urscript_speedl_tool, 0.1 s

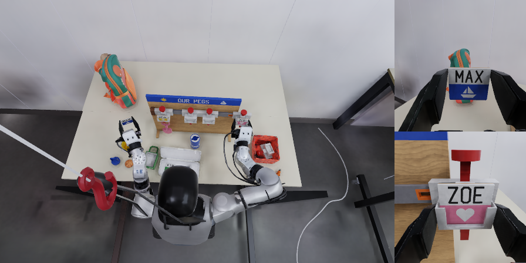R 210 856 492, 6 0 100, 100 1 -6, 56. L -297 811 466, -37 -23 90, 92 0 38, 47. Camera 1069, 1 89 46, 100 -1 0

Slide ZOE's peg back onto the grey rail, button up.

speedl(in_tool([0.006, -0.015, 0.001, 0.03, 0.00, 0.00]), a=5) # right
rq_move(207) # right
speedl(in_tool([0.000, 0.000, 0.000, 0.00, 0.00, 0.00]), a=5) # left
rq_move(248) # left
